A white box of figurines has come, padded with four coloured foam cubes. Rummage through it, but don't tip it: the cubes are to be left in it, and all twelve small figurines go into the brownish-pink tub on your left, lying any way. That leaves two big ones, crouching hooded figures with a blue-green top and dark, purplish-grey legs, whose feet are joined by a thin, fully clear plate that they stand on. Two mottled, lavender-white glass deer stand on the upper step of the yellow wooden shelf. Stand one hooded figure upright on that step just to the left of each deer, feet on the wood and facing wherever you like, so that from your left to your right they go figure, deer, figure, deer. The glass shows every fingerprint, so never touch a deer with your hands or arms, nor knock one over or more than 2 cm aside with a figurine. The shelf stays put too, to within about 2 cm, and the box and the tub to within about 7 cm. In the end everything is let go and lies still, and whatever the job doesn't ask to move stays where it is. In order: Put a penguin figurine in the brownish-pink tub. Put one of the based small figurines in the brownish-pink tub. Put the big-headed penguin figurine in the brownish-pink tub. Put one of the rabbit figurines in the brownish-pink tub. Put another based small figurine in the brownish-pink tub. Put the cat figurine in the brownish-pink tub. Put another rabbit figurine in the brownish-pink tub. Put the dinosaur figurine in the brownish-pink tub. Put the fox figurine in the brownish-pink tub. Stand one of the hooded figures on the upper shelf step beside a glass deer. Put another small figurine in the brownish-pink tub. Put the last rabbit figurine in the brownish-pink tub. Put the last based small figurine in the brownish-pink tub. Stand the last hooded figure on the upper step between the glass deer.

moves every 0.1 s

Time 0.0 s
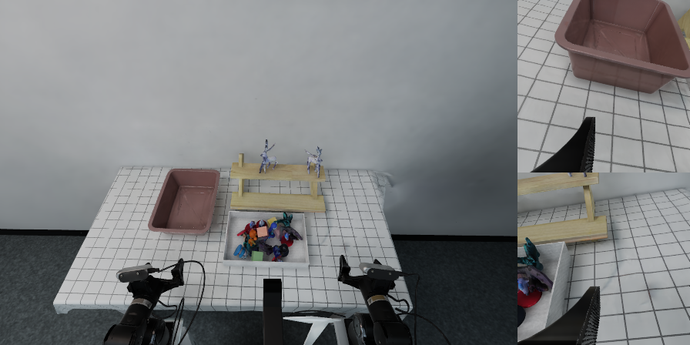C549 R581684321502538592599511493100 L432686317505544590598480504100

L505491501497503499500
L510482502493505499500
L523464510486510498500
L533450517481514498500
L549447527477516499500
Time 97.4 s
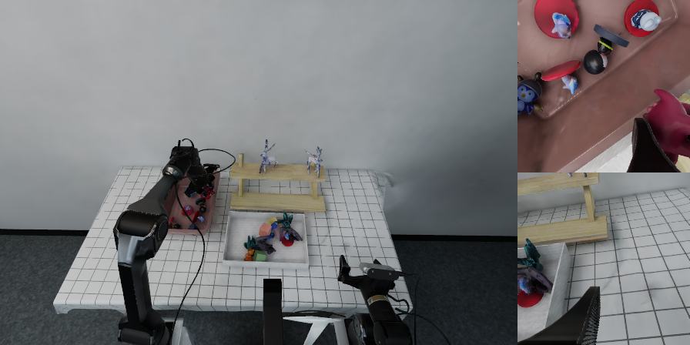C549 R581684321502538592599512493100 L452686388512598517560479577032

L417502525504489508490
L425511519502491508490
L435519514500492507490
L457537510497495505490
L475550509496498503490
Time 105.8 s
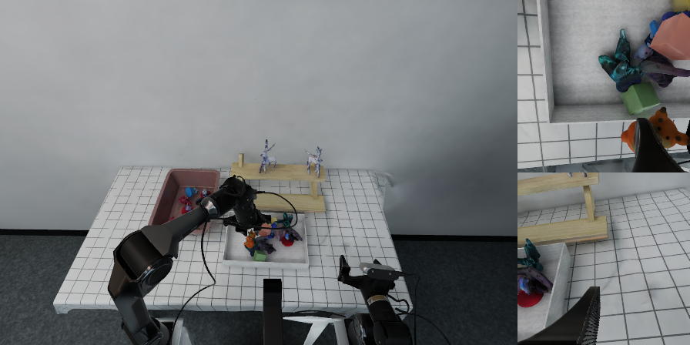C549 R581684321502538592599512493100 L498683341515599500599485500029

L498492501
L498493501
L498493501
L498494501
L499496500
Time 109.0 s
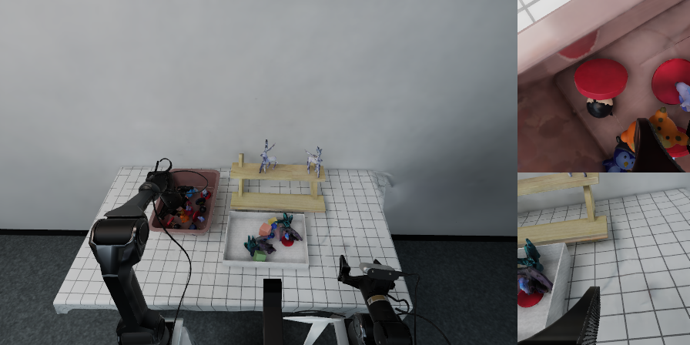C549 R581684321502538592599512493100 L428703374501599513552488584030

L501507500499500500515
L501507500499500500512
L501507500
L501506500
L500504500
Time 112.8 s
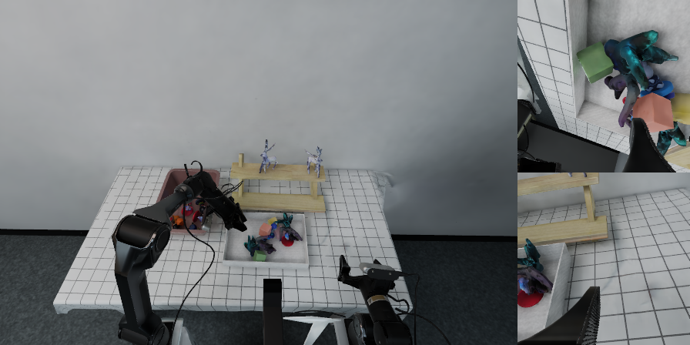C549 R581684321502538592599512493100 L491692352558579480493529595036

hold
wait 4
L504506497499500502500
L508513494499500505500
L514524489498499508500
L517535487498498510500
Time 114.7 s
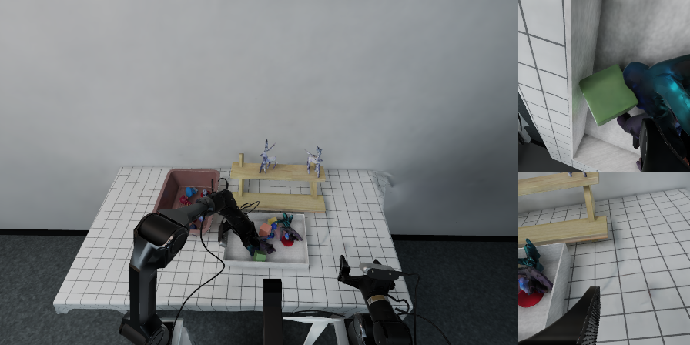C549 R581684321502538592599512493100 L503708344550583478491531595016

L499507502500500501480
L499507502500499501490
L499506502500499501490
L499506502500500501490
L499496501
L499486501
L499474501
L499463500501500500490
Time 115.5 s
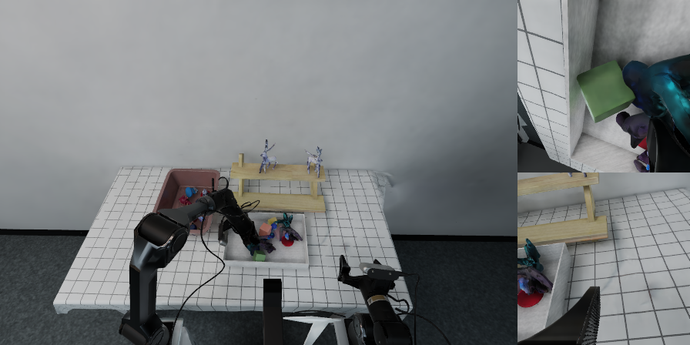C549 R581684321502538592599512493100 L502707345550584478490531595011

L500446498502500498490
L500433497502500497490
L500437497502501497490
L499447497
L497466497
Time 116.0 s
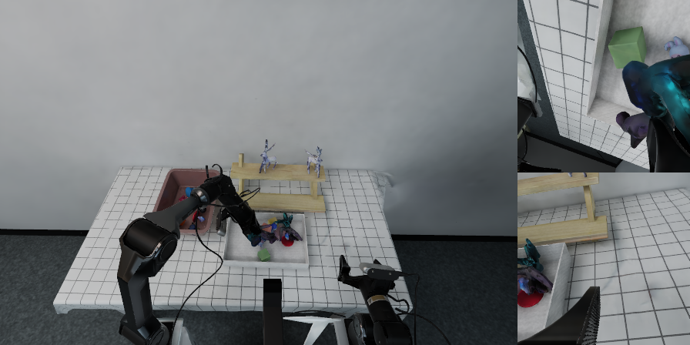C549 R581684321502538592599512493100 L503688346552583480491529595011

L497479497
L497486497
L497487498
L498487498
L498487498
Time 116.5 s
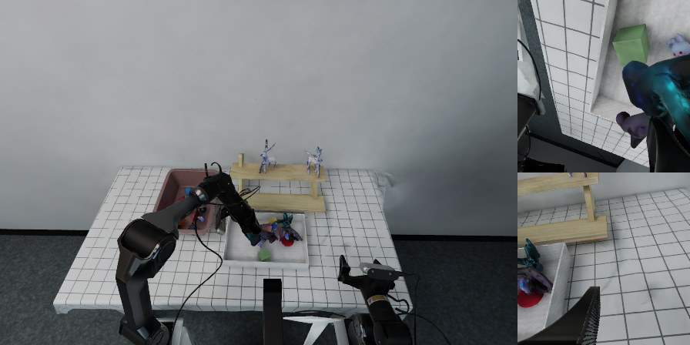C549 R581684321502538592599512493100 L503686345552583479491529595011

L498489499
L499493500
L499497500
hold
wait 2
L496499507506501501490
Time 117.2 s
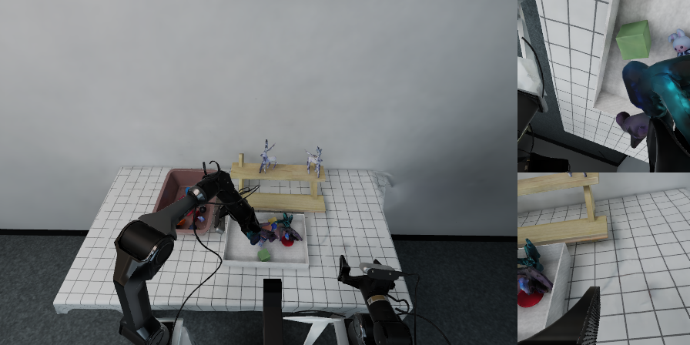C549 R581684321502538592599512493100 L503684345552583480491529595011

L491498513511503502490
L481497529523506505490
L472496542533509507490
L464494555542511511490
L459494561545513514490
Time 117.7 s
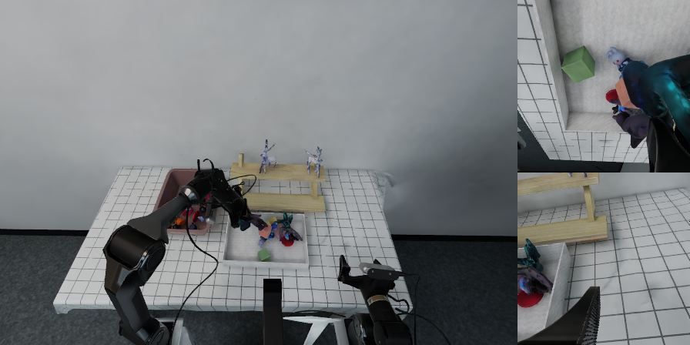C549 R581684321502538592599512493100 L493681357543590505501493600011

L458492561546516518490
L459490560546517520490
L463486556545519521490
L466483553544521522490
L473479547543523523490
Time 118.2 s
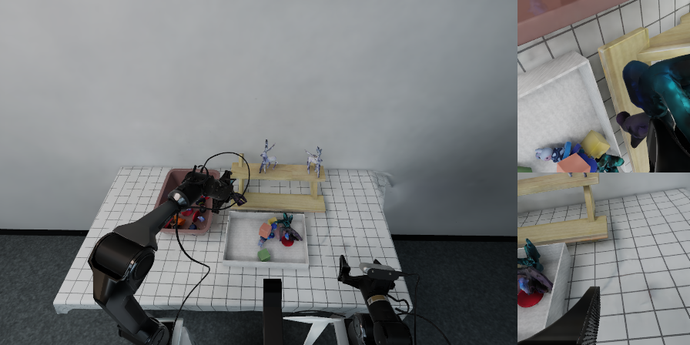C549 R581684321502538592599512493100 L477678378526583549533445576011

L479476542542524525490
L488473535542526525490
L494471529541528525490
L503470521540529525490
L509470515539530525490
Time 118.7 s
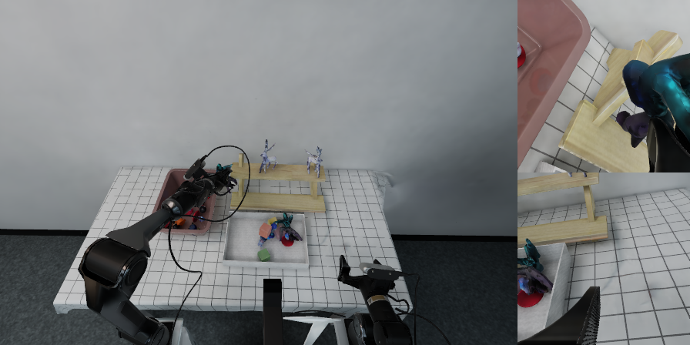C549 R581684321502538592599512493100 L473670389527559576573436524011

L516471506539531525490
L522473499539533524490
L529478489539534523490
L534482482539534521490
L533490478540531519490
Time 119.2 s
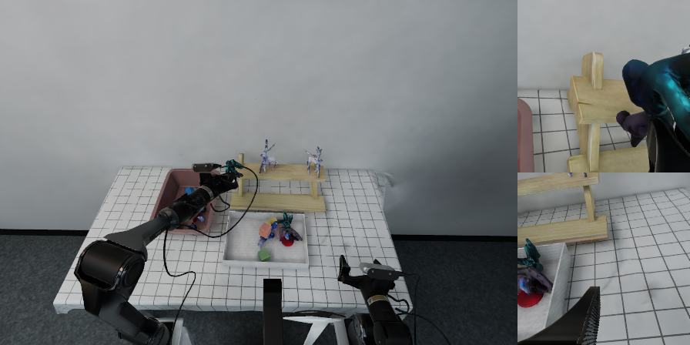C549 R581684321502538592599512493100 L481664388548531582586467461011

L530496477540528516490
L523503487535521512490
L516505498529515508490
L510504511519509504490
L506503518512505501490
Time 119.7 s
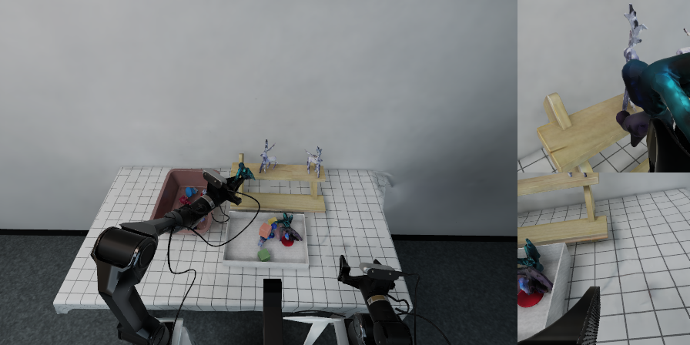C549 R581684321502538592599512493100 L488666386565510575576500435011

L504499514507503499490
L503497507504502499490
L503496501503502498490
L503496500503502498490
L503497500503502499490
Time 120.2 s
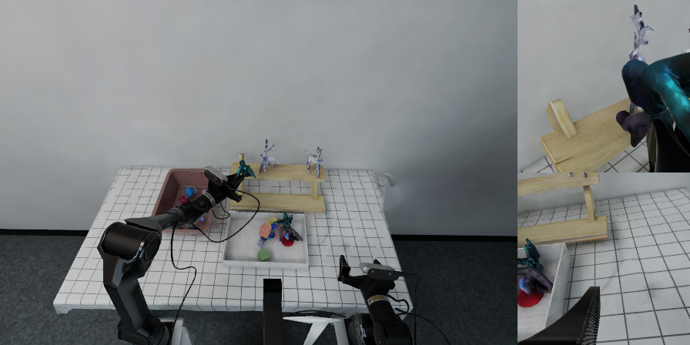C549 R581684321502538592599512493100 L488666389566509575575501434011

L503497500503502498490
L502497499502501499490
L501498499
hold
hold
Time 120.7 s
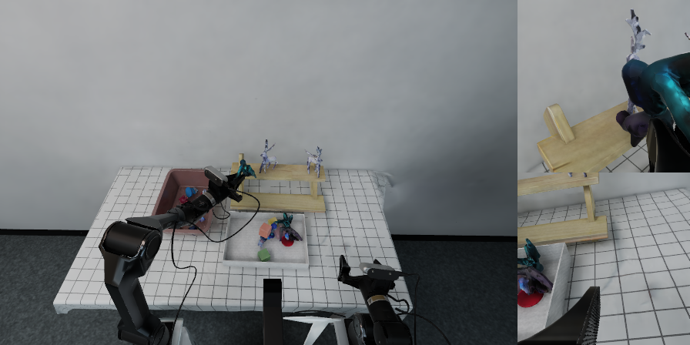C549 R581684321502538592599512493100 L489666389567507574574502433011

L501500509501499500490
L500502518501497501490
L500503528501496501490
L499505534500495501490
L499507534499496501490
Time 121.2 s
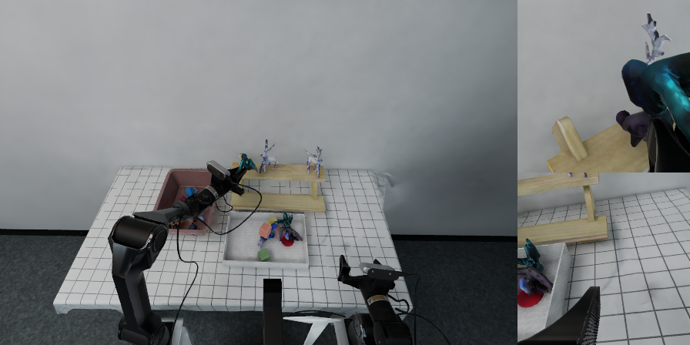C549 R581684321502538592599512493100 L490666397565504576576504435011

L498508533498497501490
L498510526498497501490
L498513520497498501490
L499514512
L499514507
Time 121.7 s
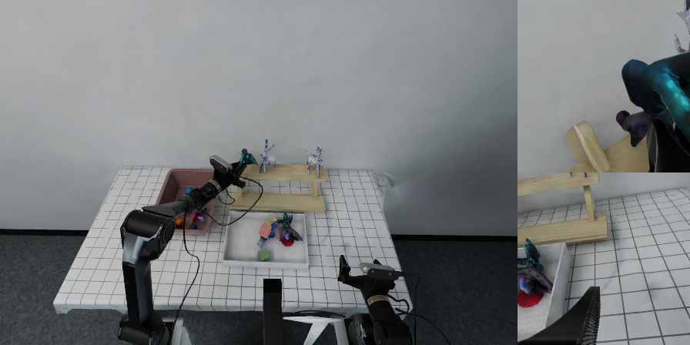C549 R581684321502538592599512493100 L490669406563505577577505436011

L498513504
L499511502
L498507501
L499503501
hold
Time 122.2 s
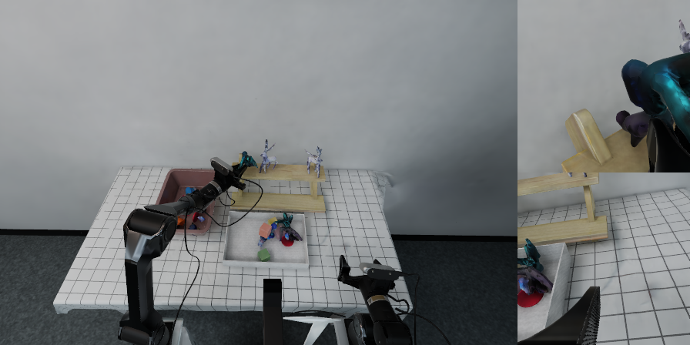C549 R581684321502538592599512493100 L490673407563507577577504436011

hold
L498500501500499499524
L498500501500499499524
L498500501500499500517
L499503501
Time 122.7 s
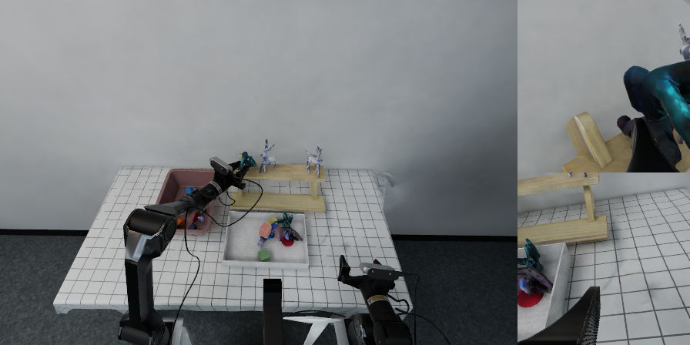C549 R581684321502538592599512493100 L489672407563505577577504437033

L499503500
L499503500
L499503500
L499503500
L499503500
L500502500
hold
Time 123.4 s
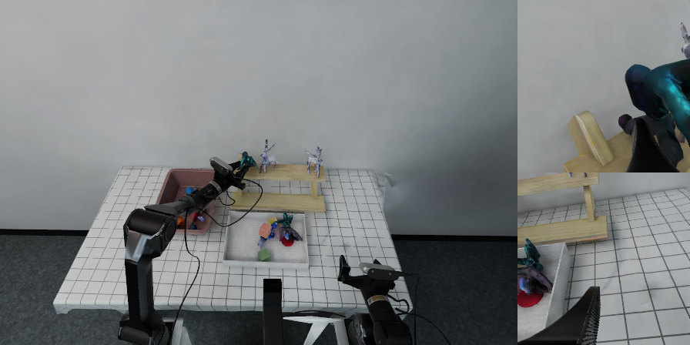C549 R581684321502538592599512493100 L489672407563506578577504437033

hold
hold
hold
L495500493
L490500487
L484498481
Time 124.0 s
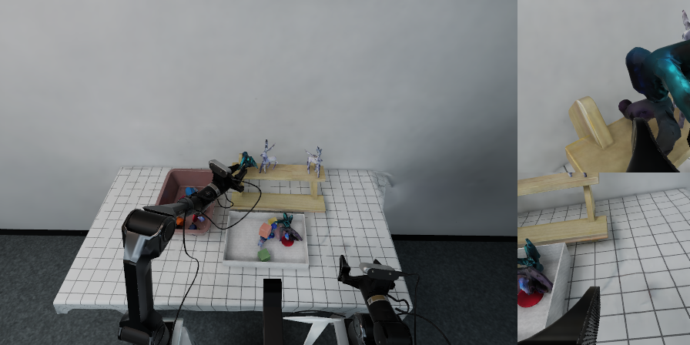C549 R581684321502538592599512493100 L487675405562509578578503438033

L482491479
L480488473503501499500
L478488468503502499500
L480489469503502499500
L482490472503502499500
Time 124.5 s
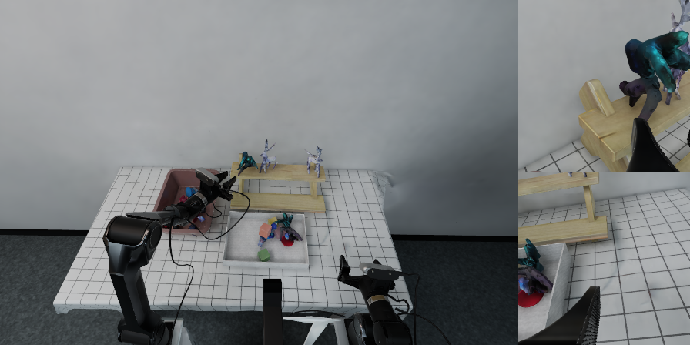C549 R581684321502538592599512493100 L477673394561509579579502438033

L491491482503502499500
L497492490503502500500
L501492496502502500500
L502493497502502500500
L503494497502502499500
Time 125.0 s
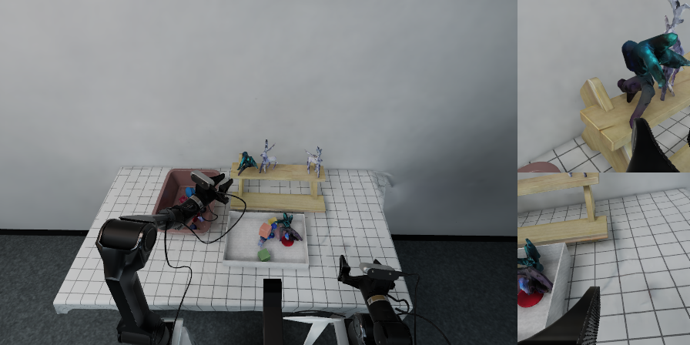C549 R581684321502538592599512493100 L475672391562508578578503438033

L502494498
L502495498
L501496498
L501497499
hold
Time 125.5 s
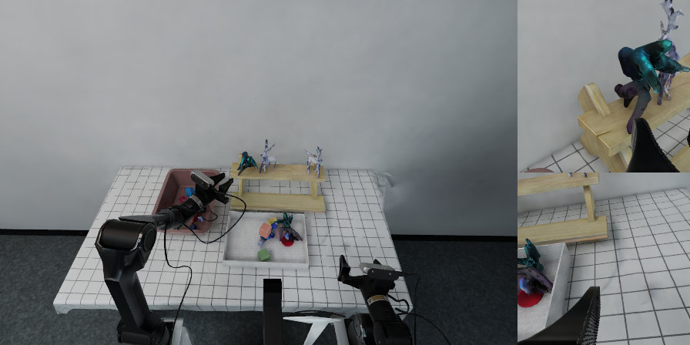C549 R581684321502538592599512493100 L476671391563507578578504437033

hold
hold
L501503501497498503500
L502505502494495506500
L503511504487490512500
L505517505481487516500
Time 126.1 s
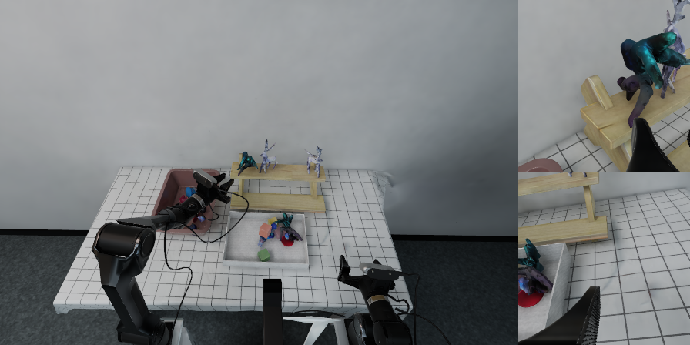C549 R581684321502538592599512493100 L476672391558517580580505441033

L509519502475485517509
L511519499472484517509
L516518487469486516510
L519517476467488515506
L524514459464491513508
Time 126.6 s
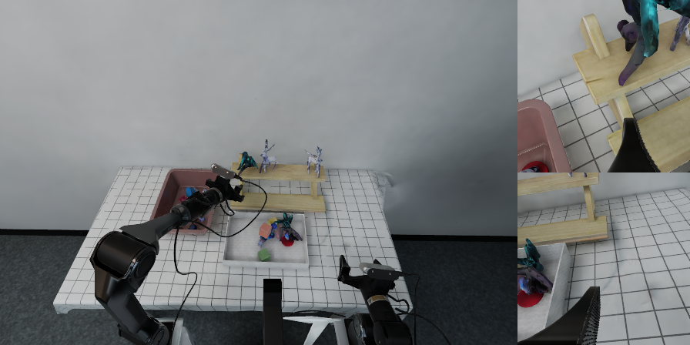C549 R581684321502538592599512493100 L483678387534558574589506454048

L529511446462494512505
L536506432461498512507
L539502424460502513505
L540500425462505512500
L540503428464507512500
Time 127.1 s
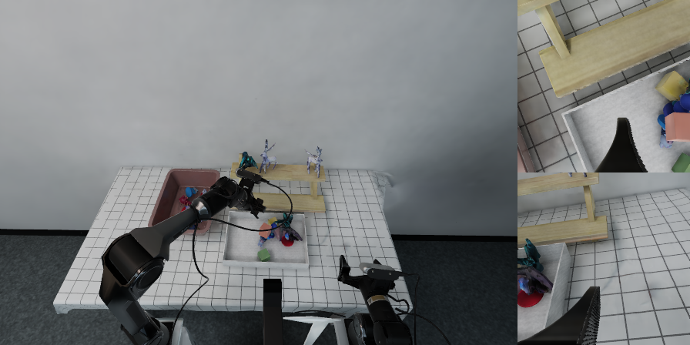C549 R581684321502538592599512493100 L499677362522590537589497454056

L530512447473507509500
L520519464481506507500
L510517481489503505500
L505511490494502503500
L503505494497501502500
